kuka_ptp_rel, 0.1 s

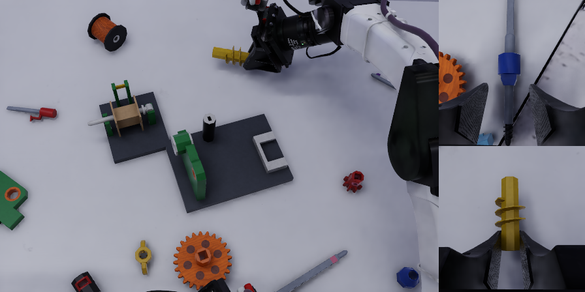R joints 11 145 120 -32 -48 -49, 544 -86 45, 21 80 -57, 97 -26 0, 19. L joints -88 89 29 22 -24 -15, 77 -45 42, 44 -71 -55, -86 -50 -4, 51. Camera 3 12 706, 47 -5 -88, -1 -100 5

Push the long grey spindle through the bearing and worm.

R: PTP_REL {A1 0.44, A2 -1.13, A3 -0.42, A4 -3.28, A5 -0.77, A6 -3.23}
R: GRIP(0.0)
L: GRIP(52.0)
